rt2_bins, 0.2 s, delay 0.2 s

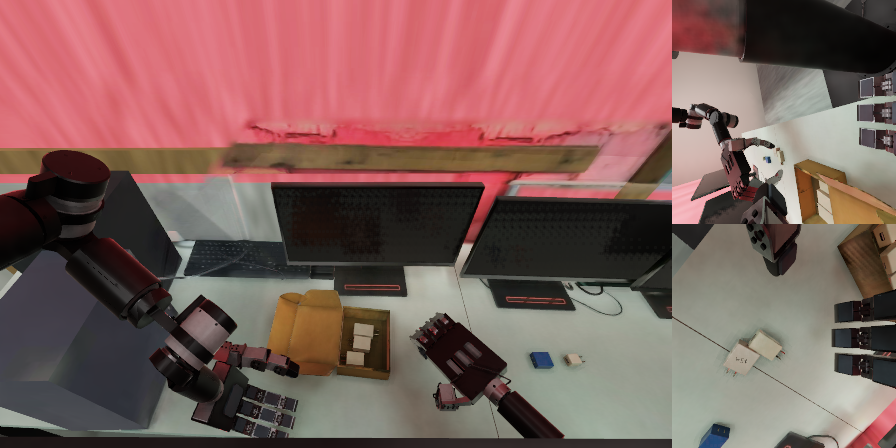R 301 -244 82, -4 -27 -96, -100 9 2, 78, tips -113 -54 138, -133 -141 137, -108 -161 138, -84 -180 130. L 247 99 156, -12 -99 1, -54 6 -84, 114, tips -111 42 144, -162 175 129, -136 197 129, -109 215 122. Base. Camera 43 -1 882, 69 1 -73, 0 -100 0

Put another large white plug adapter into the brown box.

0 129 88 123 130 122 130 109 128 126 127 131 132 128 131 132 128 131 132 128 128 128 128 128 128 128 0 128 128 128 128 128 128 128 128 128 128 128 128 128 128 128
